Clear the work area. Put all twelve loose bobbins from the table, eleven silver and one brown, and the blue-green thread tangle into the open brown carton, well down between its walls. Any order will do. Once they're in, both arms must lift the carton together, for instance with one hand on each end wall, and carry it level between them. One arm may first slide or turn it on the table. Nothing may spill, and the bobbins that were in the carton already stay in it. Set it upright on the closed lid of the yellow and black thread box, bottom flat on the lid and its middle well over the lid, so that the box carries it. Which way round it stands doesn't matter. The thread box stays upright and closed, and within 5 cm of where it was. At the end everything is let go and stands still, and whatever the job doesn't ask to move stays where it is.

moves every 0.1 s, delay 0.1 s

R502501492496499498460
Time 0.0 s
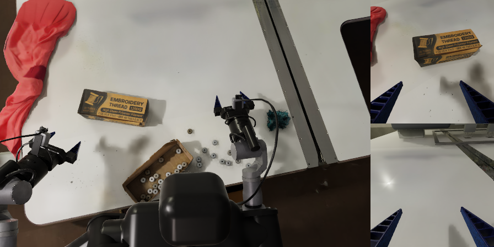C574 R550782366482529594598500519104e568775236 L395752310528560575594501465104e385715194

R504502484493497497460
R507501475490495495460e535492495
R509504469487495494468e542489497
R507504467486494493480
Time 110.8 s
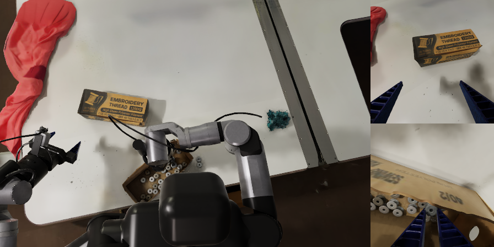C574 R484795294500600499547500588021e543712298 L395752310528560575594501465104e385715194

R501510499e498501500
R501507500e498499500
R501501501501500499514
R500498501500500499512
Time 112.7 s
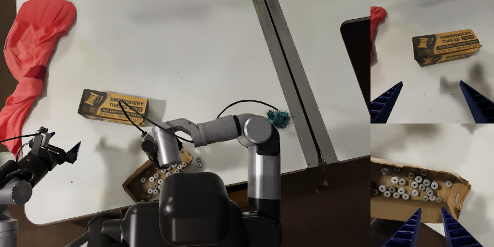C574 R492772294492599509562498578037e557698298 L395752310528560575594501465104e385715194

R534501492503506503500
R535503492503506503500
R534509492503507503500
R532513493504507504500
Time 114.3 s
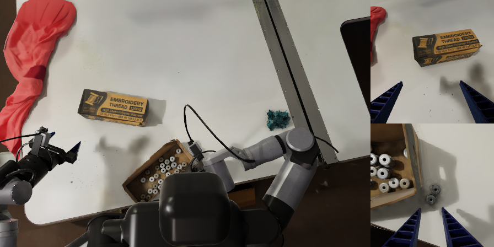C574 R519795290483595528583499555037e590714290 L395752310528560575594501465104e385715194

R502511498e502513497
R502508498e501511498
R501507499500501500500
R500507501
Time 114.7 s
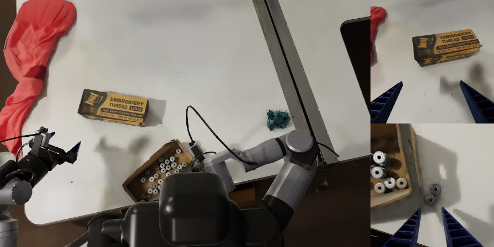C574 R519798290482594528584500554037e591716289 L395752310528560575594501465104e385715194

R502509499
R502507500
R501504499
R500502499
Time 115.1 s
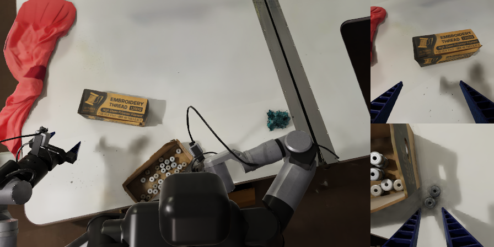C574 R520800290482594529585500553037e591718289 L395752310528560575594501465104e385715194

R500502499
R501502499
R501502499
R501502499
R501502499
R501502499
R501502499
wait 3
R499505501
R498511503
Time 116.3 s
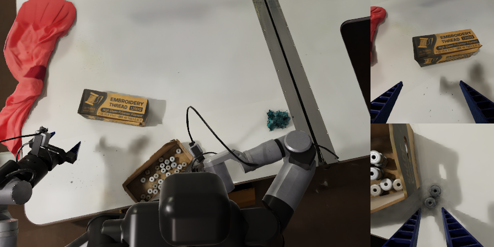C574 R519801290482594529585500553037e590719289 L395752310528560575594501465104e385715194

R498512503500501500493
R499511503500501500493
R499506501500500500474
R500502500500500500478
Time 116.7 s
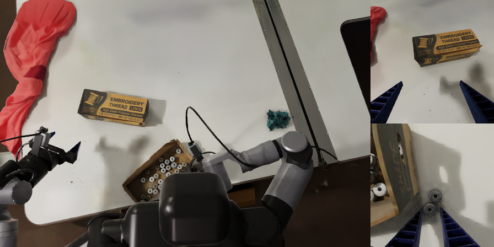C574 R519805292483594529585500553021e590721289 L395752310528560575594501465104e385715194

R500499499500500500489
R500498499500500500490
R502489496500500500490
R503480494
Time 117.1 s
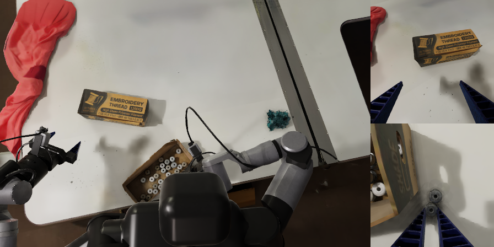C574 R519804290483594528585500553020e590721289 L395752310528560575594501465104e385715194

R501484498
R499494501
R500498501
R500498501
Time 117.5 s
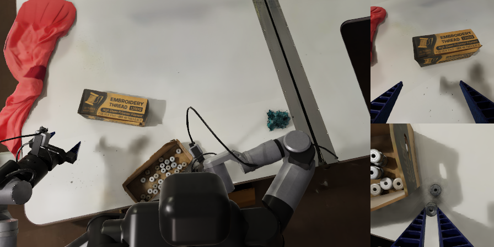C574 R520801290483594529585500553020e590719289 L395752310528560575594501465104e385715194

R500498501
R500498501
R500498501
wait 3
R497488500498500499490
R495476500497500498490
R488458504497500498490
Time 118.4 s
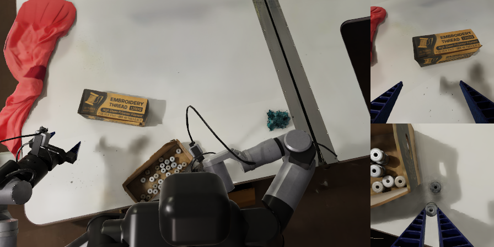C574 R520797289484595526585500553020e589716290 L395752310528560575594501465104e385715194

R486448503495500497490
R480447506496499498490
R477451505495500498490e473476511
R471469504496500498490e466486512
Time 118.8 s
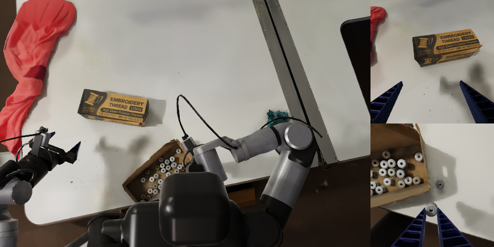C574 R514778288489598518585500553020e581704294 L395752310528560575594501465104e385715194

R465485504497500498490
R466496501496500497490
R466500501496501498490
R466503500495501498490
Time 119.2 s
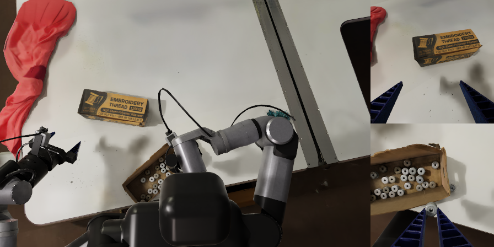C574 R499772288493599512585500553020e563701298 L395752310528560575594501465104e385715194

R467505500495500497490e461496502
R473515501495500497490e466500501
R478524501495500497490
R488529500496501497490
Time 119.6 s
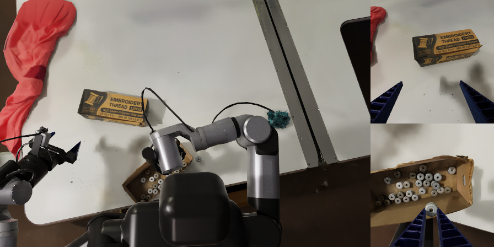C574 R487777288497600505585500553020e551703299 L395752310528560575594501465104e385715194

R495530500496501497490
R500529500496500497490
R500526500497500498490
R500523499
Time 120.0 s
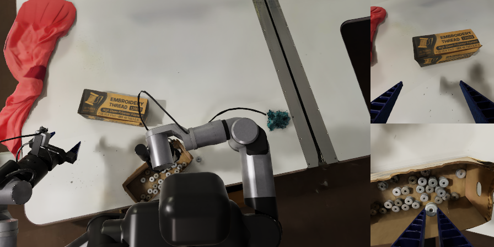C574 R486787288501600500585499553020e546708298 L395752310528560575594501465104e385715194

R500520499
R501513499
R501511499
R500511500
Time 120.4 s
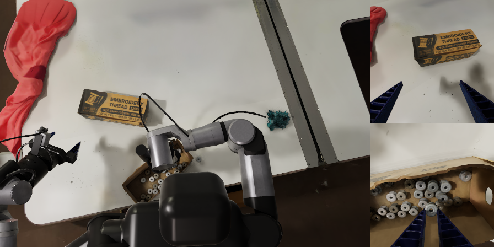C574 R486793288501600500585499553020e545711298 L395752310528560575594501465104e385715194

R500512499
R500507499
R500507499
R500508500
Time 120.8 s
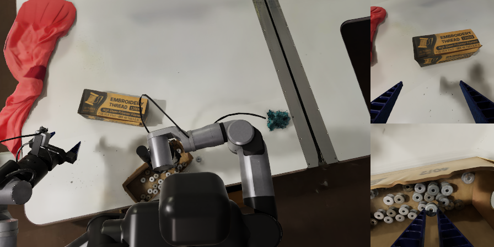C574 R486795288501600500585499553021e545713298 L395752310528560575594501465104e385715194

R500510499
R500507499
R500503499499500500514
R500500500500500500512
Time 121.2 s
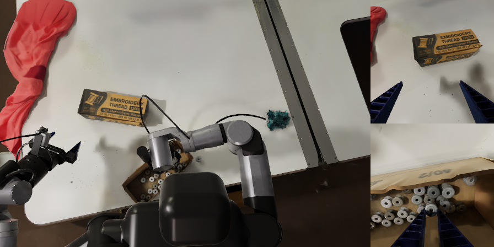C574 R486797288501600500585499553022e545714298 L395752310528560575594501465104e385715194

R500500499500501500508
hold
hold
hold
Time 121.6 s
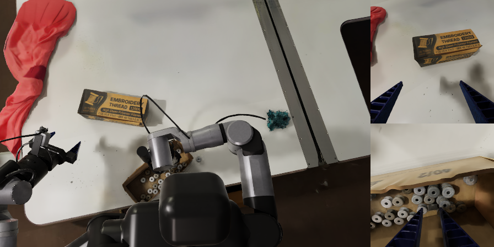C574 R486797287501600500585499552031e545713298 L395752310528560575594501465104e385715194

R500487500
R500474500
R503459503503494504500
R508452503505489506500
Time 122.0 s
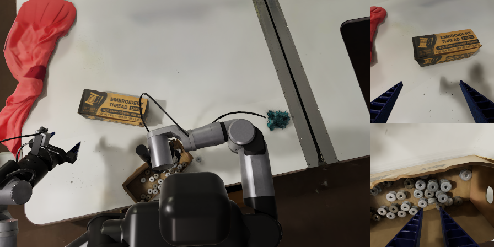C574 R487788288499600501584500555031e549709298 L395752310528560575594501465104e385715194

R518464504506488506507
R527480505506488505507
R532493504504490504500
R533499503503491505500
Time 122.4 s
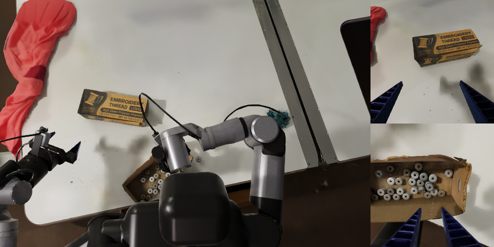C574 R497777290491599508574501568037e563702298 L395752310528560575594501465104e385715194

R534501503504492504500
R534501503504492504500
R533501503503491504500e547507482
R534502504503492504500e548508477
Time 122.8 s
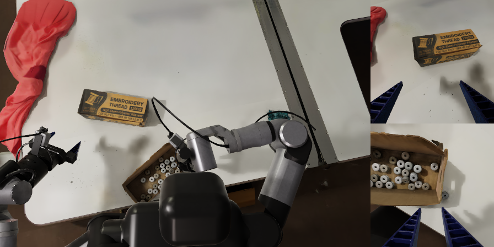C574 R511777293484598512564502577037e583703293 L395752310528560575594501465104e385715194

R531509503504491505500
R528516502504490505500
R518524499503491504500
R509529498503493504500
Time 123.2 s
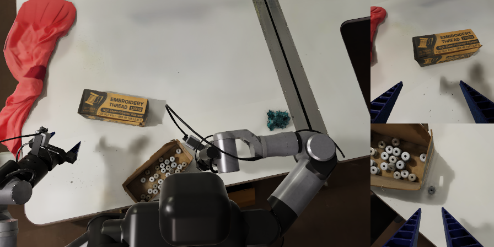C574 R521781296476596515554500584037e598705285 L395752310528560575594501465104e385715194

R502529496501494503500
R500526497501496502500
R499516498
R498514498
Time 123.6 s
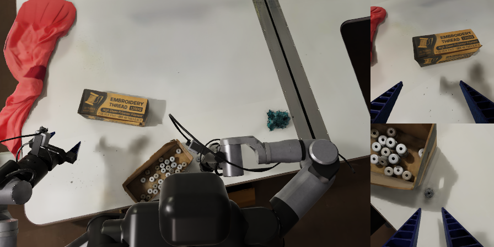C574 R522791296471594517548499588037e603711281 L395752310528560575594501465104e385715194

R496514500
R498513500
R498511500
R497510501
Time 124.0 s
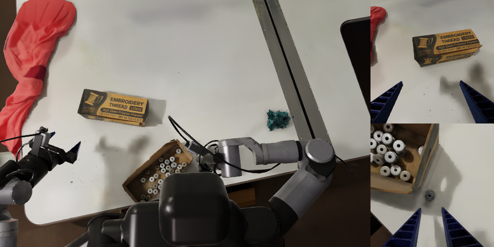C574 R521795296470594517547499588037e602714282 L395752310528560575594501465104e385715194

R497510500
R498508500
R499507499
R499508500
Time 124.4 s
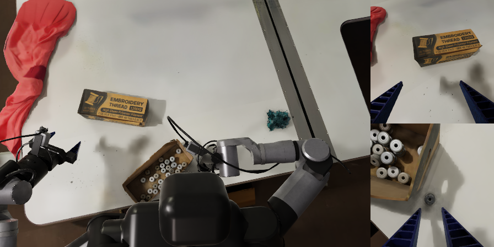C574 R520798297470594517547499588037e601716282 L395752310528560575594501465104e385715194

R498509500
R498507500
R499504499
R500502499
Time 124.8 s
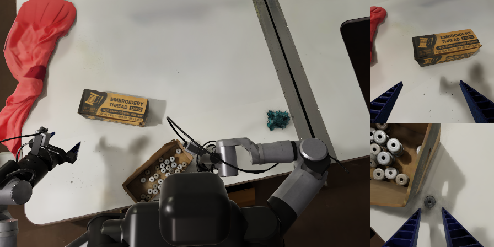C574 R519800297470594517547499588037e600718282 L395752310528560575594501465104e385715194

R500502499
R500502499e501506498
R500502499
hold
hold
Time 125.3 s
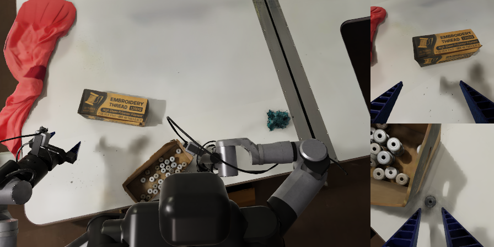C574 R519800297470594516548500588037e600719282 L395752310528560575594501465104e385715194

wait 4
R498506501
R496511502
R497513500499500500493
R497512500499500500493
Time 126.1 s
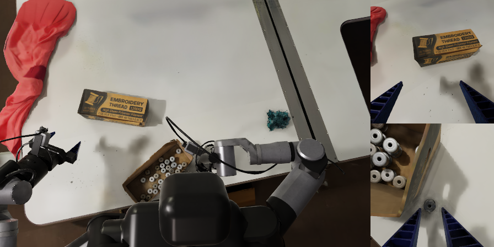C574 R518803297470594516547500588036e599721283 L395752310528560575594501465104e385715194

R498507500499500500474
R499502499499500500478
R501499499500500500489
R501498499500500500490
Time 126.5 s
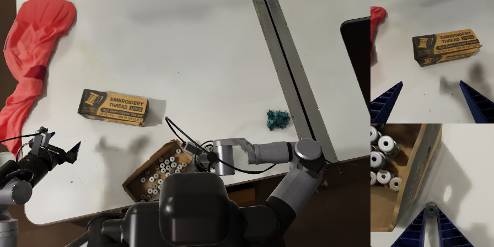C574 R518805298470594516547500588020e598722283 L395752310528560575594501465104e385715194

R503489497500500500490
R506481496500500500490
R503485499
R500494500
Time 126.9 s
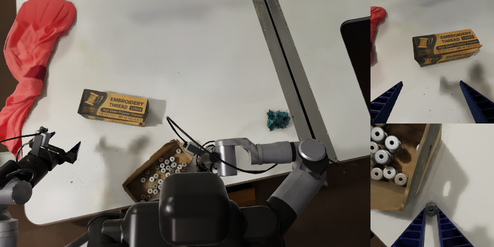C574 R519801297470594516547500588020e600719282 L395752310528560575594501465104e385715194

hold
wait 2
R503487498
R508475496
R509458497500500499490
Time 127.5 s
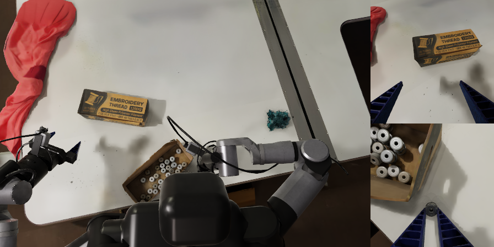C574 R521796295471594515548501588020e600715282 L395752310528560575594501465104e385715194

R508447496499499497490
R491455500499499496490
R477468502499500495490
R468484501498499495490
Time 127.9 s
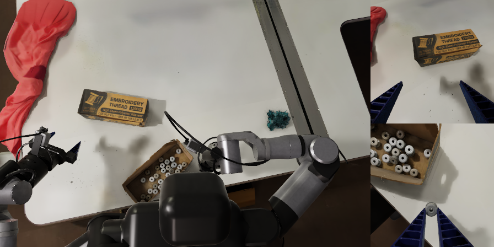C574 R519779293477597512548501588020e595707286 L395752310528560575594501465104e385715194

R465494502498499495490e453507529
R465500500497500495490e452509524
R465499500498501496490
R466500500498500496490
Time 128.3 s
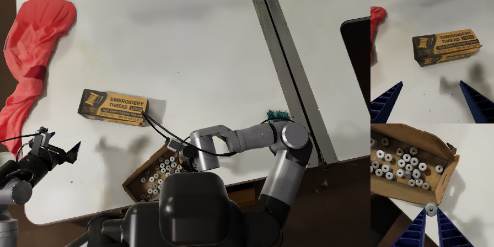C574 R504777293483598509547500588021e575708296 L395752310528560575594501465104e385715194

R466500500497500496490
R466500500497501495490
R466501500498501495490
R467504500498500495490
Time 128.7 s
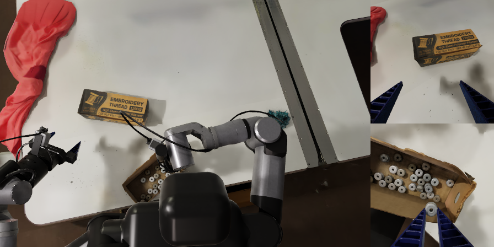C574 R490777291490599505547500588020e557708299 L395752310528560575594501465104e385715194

R469507500497500495490
R476515501497501494490e463497496
R483522501497501494490e469499495
R492525502498501495490
